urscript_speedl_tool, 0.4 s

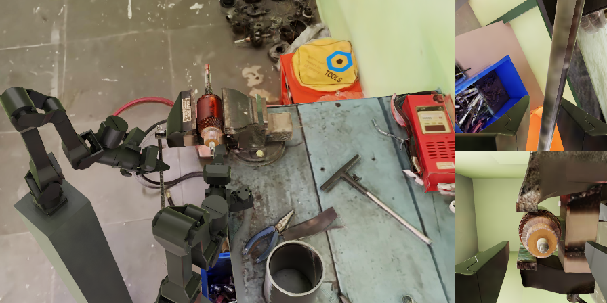R -28 1194 753, 5 2 100, 0 100 -2, 58. L -179 1315 821, 85 53 6, 51 -78 -36, 19. Camera 1325, -1 83 55, 100 1 0

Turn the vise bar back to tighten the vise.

speedl(in_tool([0.000, 0.000, 0.000, 0.00, 0.00, 0.00]), a=5) # right
rq_move(83) # right
speedl(in_tool([0.038, -0.077, 0.034, 0.11, 0.12, 1.06]), a=5) # left
rq_move(202) # left
